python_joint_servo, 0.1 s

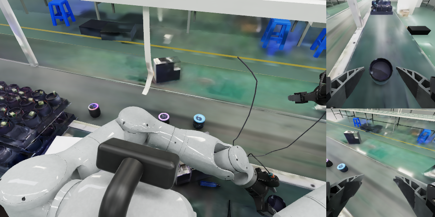R joints 29 -44 -58 -39 100 19 54, 642 -419 284, 66 39 -64, 51 -86 0, 78. L joints 12 -102 14 -74 -80 26 0, 296 -373 72, 1 -76 -65, -100 -1 0, 78. Camera -87 -88 774, 70 22 -68, 31 -95 0
right.servo_j([0.509, -0.769, -1.009, -0.685, 1.738, 0.326, 0.943])
right.gripper.move(0.078)
left.servo_j([0.203, -1.783, 0.252, -1.294, -1.394, 0.459, -0.007])
left.gripper.move(0.078)

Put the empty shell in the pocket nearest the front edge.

right.gripper.move(0.079)
left.servo_j([0.215, -1.794, 0.259, -1.275, -1.388, 0.448, -0.011])
left.gripper.move(0.079)
